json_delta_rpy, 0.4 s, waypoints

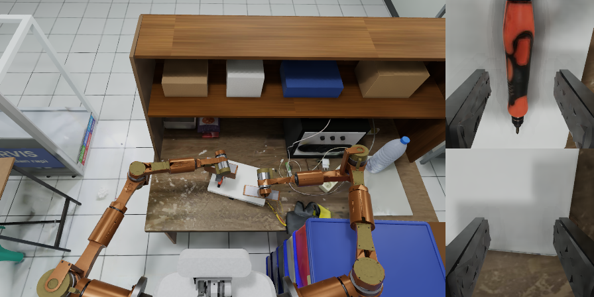R 427 -208 94, 29 -5 -95, -19 -98 0, 33. L 533 -26 79, 9 -2 -100, 30 95 0, 34. Camera -6 -6 1338, 48 -2 -88, -1 -100 2

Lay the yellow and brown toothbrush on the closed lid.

{"right": {"position": {"x": 0.0, "y": 0.1, "z": -0.2}, "grip": 0.38}, "left": {"position": {"x": -0.1, "y": 65.9, "z": 32.5}, "rotation": {"roll": -0.3, "pitch": 0.1, "yaw": 0.2}, "grip": 0.39}}
